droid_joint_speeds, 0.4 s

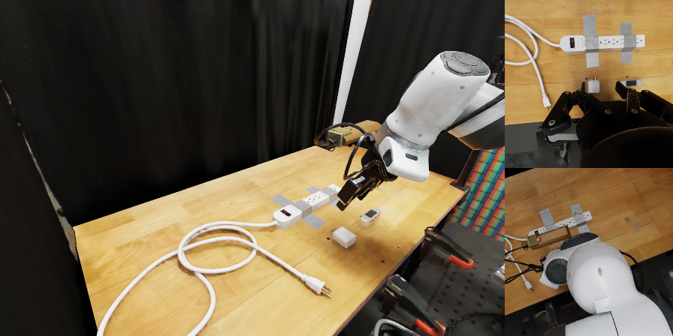R joints -24 -1 14 -160 -103 182 -82, 377 30 118, 36 -3 -93, -7 -100 1, 72. Camera 146 543 460, 68 -58 -45, -64 -77 3

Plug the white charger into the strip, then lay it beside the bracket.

[0.00, 0.00, 0.00, 0.00, 0.01, 0.00, -0.01, 0.20]
